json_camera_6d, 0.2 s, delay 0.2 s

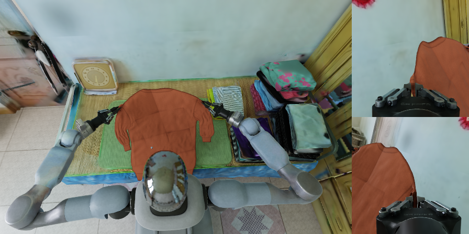R 159 -87 1123, -77 -47 42, 56 -82 12, 10. L -326 -55 1099, 69 -56 46, 69 70 -20, 10. Camera 1368, -1 -50 -86
{"right": {"position": [0.159, -0.087, 1.123], "rotation": [-0.288, -0.328, -0.900, 0.565, -0.817, 0.117], "gripper": 0.010}, "left": {"position": [-0.326, -0.055, 1.099], "rotation": [0.207, -0.455, -0.866, 0.689, 0.696, -0.201], "gripper": 0.010}}

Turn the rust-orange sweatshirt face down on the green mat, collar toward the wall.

{"right": {"position": [0.158, -0.127, 1.227], "rotation": [-0.356, -0.419, -0.836, 0.615, -0.778, 0.128], "gripper": 0.005}, "left": {"position": [-0.331, -0.094, 1.203], "rotation": [0.255, -0.547, -0.797, 0.741, 0.640, -0.202], "gripper": 0.005}}
